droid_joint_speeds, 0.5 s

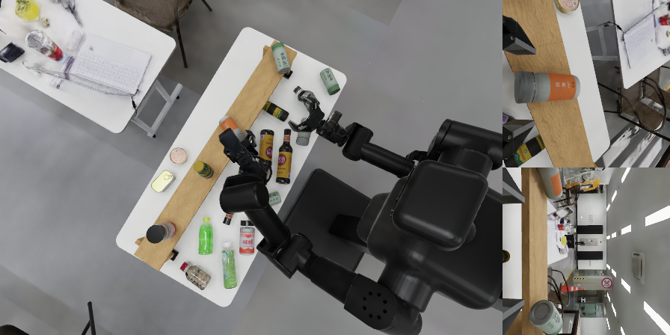R joints 23 -2 1 -102 -3 -17 -2, 444 -236 175, 100 -2 8, -2 -100 -1, 107. L joints -34 4 -16 -96 59 81 32, 559 0 228, 58 -41 -70, -40 -90 20, 81. Camera 397 176 1124, 7 -12 -99, -86 -51 0

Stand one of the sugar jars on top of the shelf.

[0.00, 0.00, 0.00, 0.00, 0.00, 0.00, 0.00, 0.00, -0.03, 0.03, -0.12, 0.13, -0.11, -0.15, -0.13, 0.25]
